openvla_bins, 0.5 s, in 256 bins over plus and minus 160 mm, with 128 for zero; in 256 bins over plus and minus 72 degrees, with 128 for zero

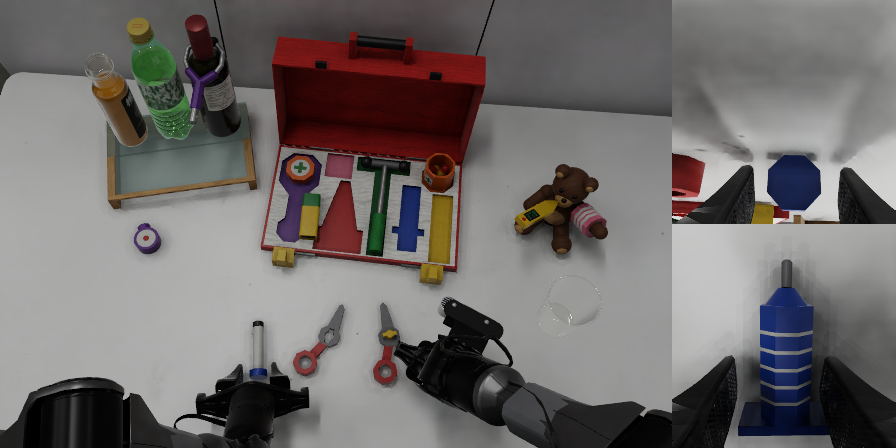R 152 209 934, 12 21 97, 87 44 -20, 42. L -110 210 935, -4 -29 96, -100 5 -3, 41. Camera 954, 0 -42 -91

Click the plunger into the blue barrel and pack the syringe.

127 125 122 129 128 128 0 128 125 123 128 128 128 0
